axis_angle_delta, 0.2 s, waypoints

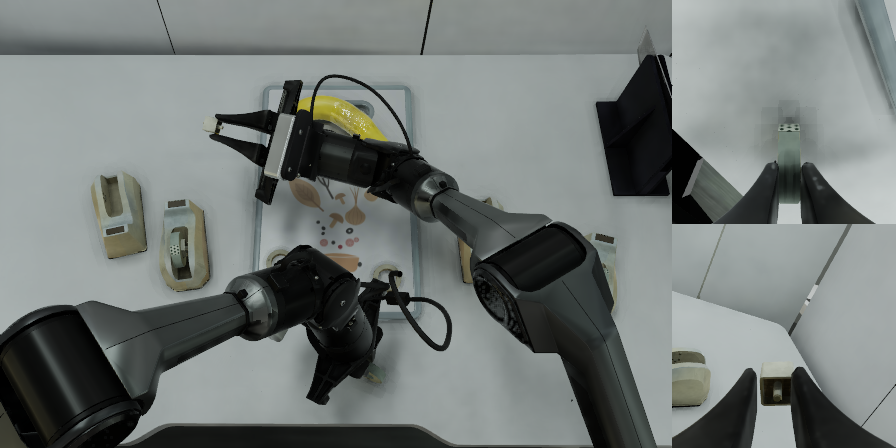R 457 147 154, 28 96 -1, 87 -25 43, 17. L 192 -25 50, -11 -23 -97, 88 -47 1, 11. Camera 5 1 875, 41 1 -91, 1 -100 0

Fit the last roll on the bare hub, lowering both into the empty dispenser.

right position: 0.0 0.0 0.0; gripper: 0.0
left position: 0.0 0.1 0.2; rotation: -0.41 -0.84 -0.36 0.1; gripper: 0.0
